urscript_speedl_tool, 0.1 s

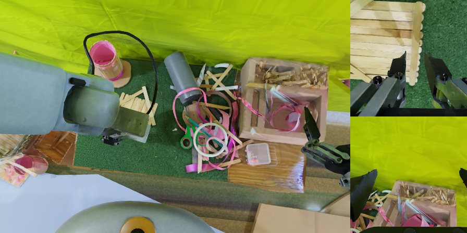R 277 472 121, -13 26 96, 99 2 13, 92. L -137 734 111, 0 100 0, -29 0 -96, 21. Camera 757, 0 98 21, 100 0 0

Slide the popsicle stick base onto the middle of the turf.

speedl(in_tool([0.000, 0.000, 0.000, 0.00, 0.00, 0.00]), a=5) # right
rq_move(0) # right
speedl(in_tool([-0.001, -0.003, 0.027, 0.00, 0.00, 0.00]), a=5) # left
rq_move(198) # left
